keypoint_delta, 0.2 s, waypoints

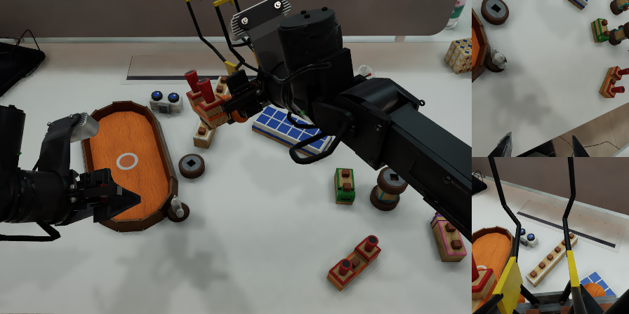R 20 410 476, -39 44 81, 87 -11 48, 54. L -160 482 299, 57 71 41, 82 -52 -23, 43. Camera 698, -1 79 61, 100 2 0

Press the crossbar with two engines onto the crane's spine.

R463512498576437569565434513 L500503500497504500504499498
